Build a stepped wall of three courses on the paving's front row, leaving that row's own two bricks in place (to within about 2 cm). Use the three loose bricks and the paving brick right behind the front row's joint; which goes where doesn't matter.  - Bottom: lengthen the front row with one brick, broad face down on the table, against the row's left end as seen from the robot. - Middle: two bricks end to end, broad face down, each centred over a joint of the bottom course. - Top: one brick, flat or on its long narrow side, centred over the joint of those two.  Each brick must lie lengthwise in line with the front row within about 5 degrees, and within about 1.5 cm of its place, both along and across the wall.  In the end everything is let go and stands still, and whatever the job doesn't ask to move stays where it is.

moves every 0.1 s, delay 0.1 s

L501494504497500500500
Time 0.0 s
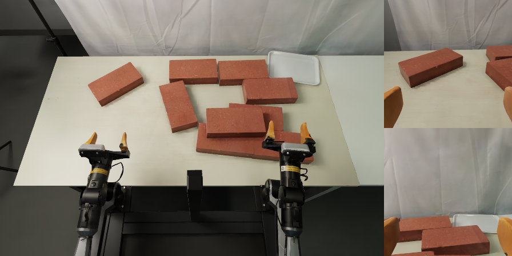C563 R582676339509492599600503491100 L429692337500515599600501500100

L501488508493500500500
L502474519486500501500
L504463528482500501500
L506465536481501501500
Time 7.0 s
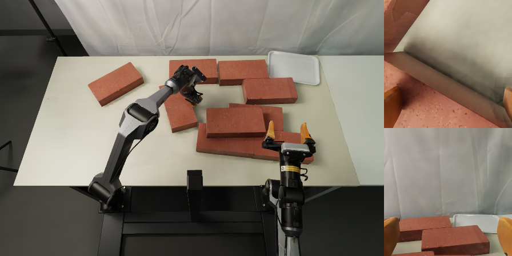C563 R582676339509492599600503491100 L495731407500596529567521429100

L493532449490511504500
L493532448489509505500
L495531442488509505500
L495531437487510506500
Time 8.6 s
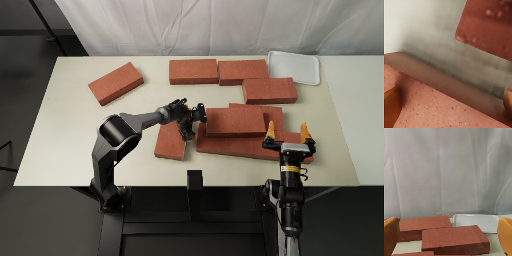C563 R582676339509492599600503491100 L496731365508596525524523405100

L480522447490509509500
L476521446490510510500
L472521444491512510500
L472520450491511510500
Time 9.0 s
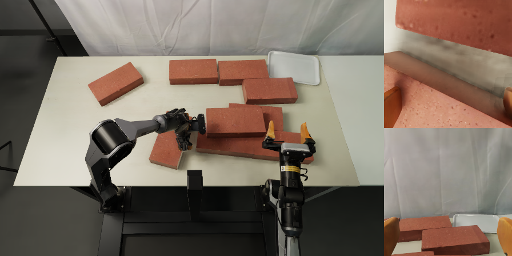C563 R582676339509492599600503491100 L495731354509597523511522403100

L468520450492513511500
L464519448492515513500
L466518455493512512500
L461518459493514513500
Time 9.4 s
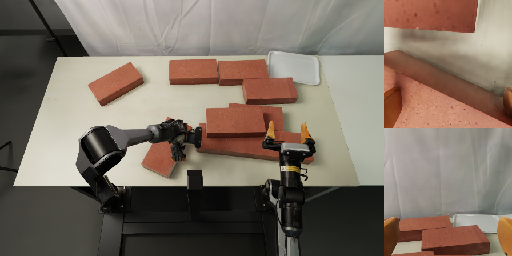C563 R582676339509492599600503491100 L491731343509597521494522403100

L455517461494517514500
L451516467495521515500
L449515474496523516500
L454514485497524515500
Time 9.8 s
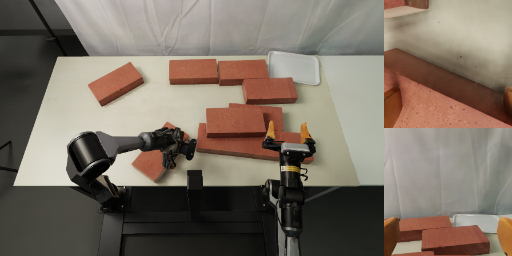C563 R582676339509492599600503491100 L484731336507598521473522406100

L459513494498524514500
L466512501499525513500
L471512504500525512500
L478511507501525512500
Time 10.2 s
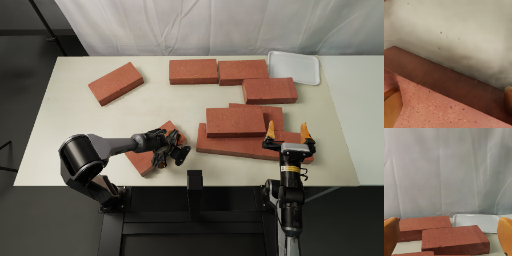C563 R582676339509492599600503491100 L478731337506597523448523418100

L484511508502525511500
L489512508503526511500
L494512509503526510500
L498513508503524509500
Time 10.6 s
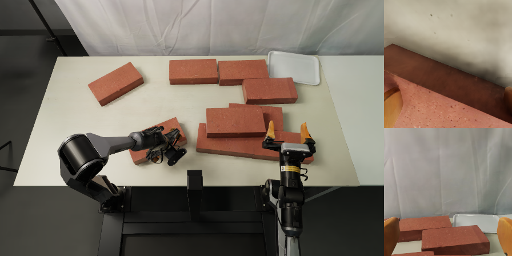C563 R582676339509492599600503491100 L476731342505596528427522436100

L501513506502522508500
L502514503501519507500
L500514500499514506500
L499514498499512506500
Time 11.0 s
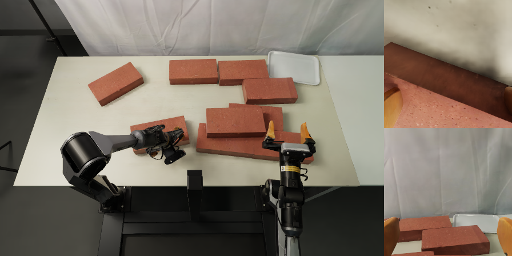C563 R582676339509492599600503491100 L478731346507594533414522453100

L499514498499512506500
L499514498499513506500
L500514499499514506500
L499515498499512506500
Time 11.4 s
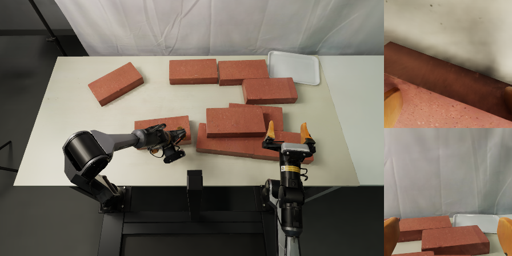C563 R582676339509492599600503491100 L480731348509593534410522463100

L496515496498509506500
L494515494497505505500
L493515492496504505500
L493515492496503505500
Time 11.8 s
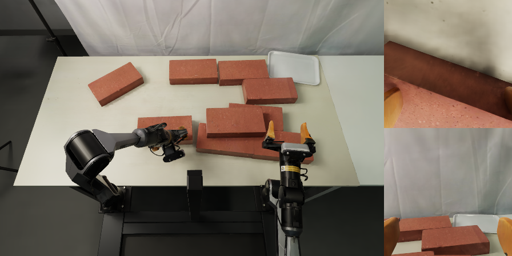C563 R582676339509492599600503491100 L481731350511593536407522470100

L493515492496503505500
L492515491496502505500
L492515491496502505500
L492515491496502505500
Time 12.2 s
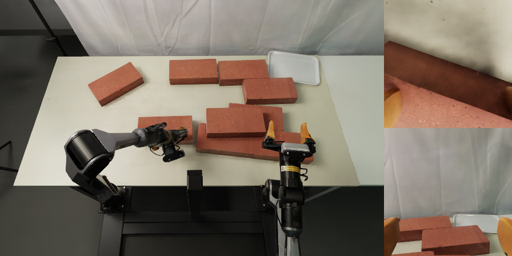C563 R582676339509492599600503491100 L481731350511593536407522471100

L496508495498501503500
L499500499499500501500
L500496498500496500500
L501491496500491499500
L501480496500490499500
L501469498499491499500
L501471501496490498500
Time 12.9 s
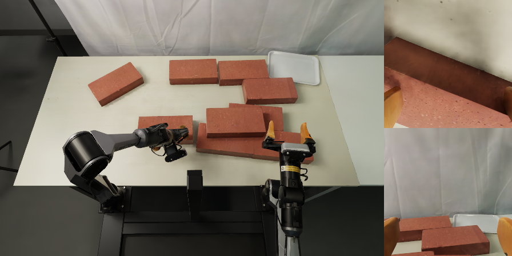C563 R582676339509492599600503491100 L482727350508593537409522466100

L502480501493487496500
L502491501490485495500
L503496503488483494500
L501500502490487496500
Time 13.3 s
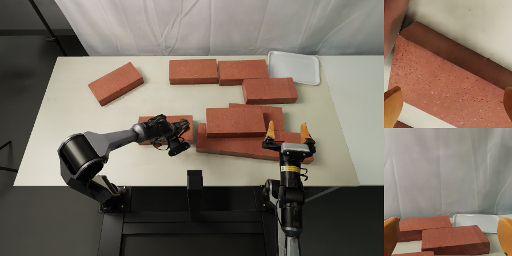C563 R582676339509492599600503491100 L483720351508594533414523454100

L501502501490486496500
L502503502489485495500
L502503502491487496500
L501503500494492497500
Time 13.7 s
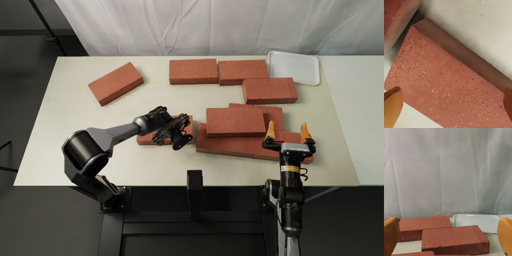C563 R582676339509492599600503491100 L484719352508597525423522440100

L499503498496496499500
L498503498497497499500
L498502499498497500500
L499502499498497500500
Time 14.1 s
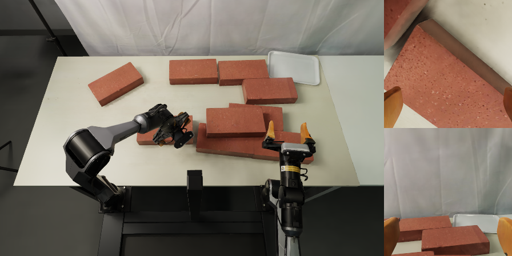C563 R582676339509492599600503491100 L485719353509597523425522437100

L499502499
hold
hold
hold
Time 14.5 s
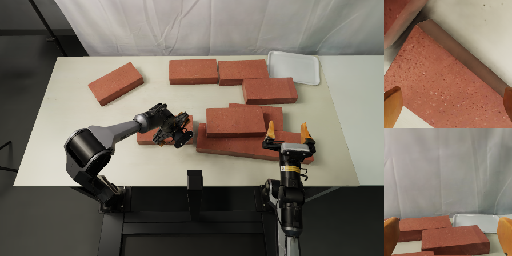C563 R582676339509492599600503491100 L484720352509597522426521436100

hold
L500506500
L500512500
L497523498499501501500
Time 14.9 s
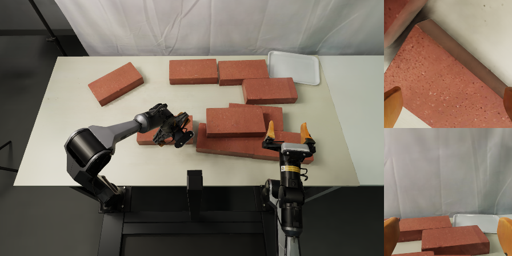C563 R582676339509492599600503491100 L484720352508597521427520435100

L496532497
L492534494497503503500
L490532492496504504500
L490525494496507504500
